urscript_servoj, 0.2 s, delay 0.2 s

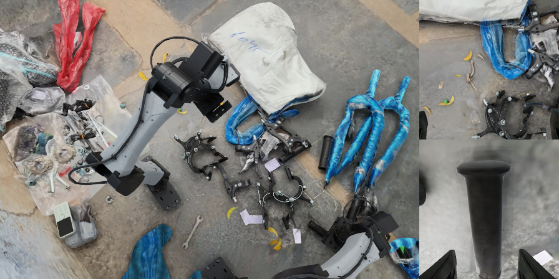R joints -9 113 84 -63 0 67, 358 -266 67, -1 1 -100, -97 -24 1, 48. L joints 13 78 100 -86 5 12, 273 257 315, 44 1 -90, 0 -100 -1, 98. Camera 67 -7 1068, 16 22 -96, 81 -59 0
servoj([-0.1555, 1.9642, 1.4691, -1.0916, -0.0069, 1.1763]) # right
rq_move(129) # right
servoj([0.2201, 1.3656, 1.7500, -1.5038, 0.0899, 0.2034]) # left
rq_move(0) # left

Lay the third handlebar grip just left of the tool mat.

servoj([-0.1579, 1.9887, 1.3952, -0.9874, -0.0078, 1.1529]) # right
rq_move(131) # right
